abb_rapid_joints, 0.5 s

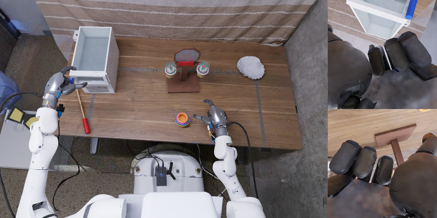R joints -81 -23 -11 -142 -46 -38 18, 479 -152 152, 40 53 -74, -80 60 -1, 82, tips -61 -118 234, -63 -214 234, -22 -142 136, 2 -144 130, 17 -149 127. L joints 86 60 -41 -119 -13 21 -11, 548 437 346, 46 -53 -71, 76 65 0, 83, tips -83 123 214, -85 219 215, -40 149 120, -16 154 117, 1 158 112. Camera 50 49 1221, 38 0 -93, 2 -100 1
T_ROB_R: MoveAbsJ [-80.8,-22.9,-10.8,-141.6,-46.2,-38.2,18.1], vmax, fine, tool0;
T_ROB_R: g_MoveTo 82.2;
T_ROB_R: Set_thumb [-60.9,-117.6,233.7];
T_ROB_R: Set_index [-62.9,-214.1,234.0];
T_ROB_R: Set_middle [-22.0,-142.1,135.9];
T_ROB_R: Set_ring [1.7,-144.1,130.4];
T_ROB_R: Set_little [17.2,-148.7,126.5];
T_ROB_L: MoveAbsJ [86.4,60.0,-41.3,-119.3,-12.9,20.5,-10.6], vmax, fine, tool0;
T_ROB_L: g_MoveTo 82.7;
T_ROB_L: Set_thumb [-82.5,123.1,214.5];
T_ROB_L: Set_index [-85.0,219.0,215.1];
T_ROB_L: Set_middle [-39.8,149.5,119.6];
T_ROB_L: Set_ring [-15.6,153.9,116.8];
T_ROB_L: Set_little [1.0,157.5,112.0];

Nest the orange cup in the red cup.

T_ROB_R: MoveAbsJ [-82.4,-20.3,-8.3,-141.3,-43.9,-36.9,14.9], vmax, fine, tool0;
T_ROB_R: g_MoveTo 84.6;
T_ROB_R: Set_thumb [-60.8,-117.8,233.7];
T_ROB_R: Set_index [-62.8,-213.9,234.0];
T_ROB_R: Set_middle [-21.9,-142.0,136.0];
T_ROB_R: Set_little [17.3,-148.7,126.6];
T_ROB_L: g_MoveTo 84.8;
T_ROB_L: Set_thumb [-82.5,123.5,214.6];
T_ROB_L: Set_index [-84.7,218.4,215.2];
T_ROB_L: Set_little [1.0,157.6,111.9];
